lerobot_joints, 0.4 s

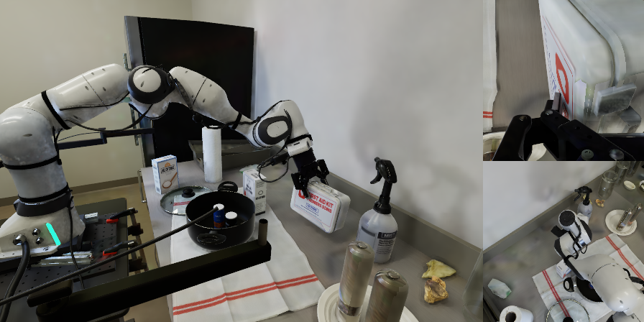R joints 10 65 -33 -63 9 139 77, 820 -209 142, 23 -39 -89, 97 12 20, 83. Camera 258 -797 564, 38 85 -36, 91 -41 0
{"j1.pos": 9.6, "j2.pos": 64.5, "j3.pos": -33.2, "j4.pos": -62.7, "j5.pos": 9.3, "j6.pos": 139.4, "j7.pos": 77.4, "grip.pos": 93}

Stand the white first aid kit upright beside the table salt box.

{"j1.pos": 9.3, "j2.pos": 65.5, "j3.pos": -33.3, "j4.pos": -61.1, "j5.pos": 9.2, "j6.pos": 139.1, "j7.pos": 77.7, "grip.pos": 48}
